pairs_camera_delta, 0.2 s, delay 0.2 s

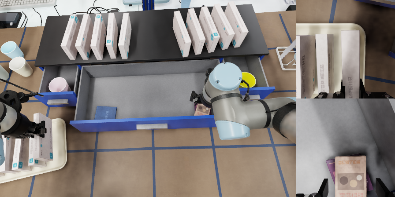R 235 31 788, 11 28 95, 93 31 -20, 72. L -397 133 693, 5 41 91, 97 -23 5, 20. Camera 808, -5 -41 -91

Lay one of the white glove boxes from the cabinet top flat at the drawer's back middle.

R: position x=-36 y=-62 z=-76 rotation rx=+2.7 ry=-0.7 rz=-3.4 grip=-29 | L: position x=+58 y=-81 z=-50 rotation rx=+0.7 ry=-0.4 rz=-7.7 grip=-10
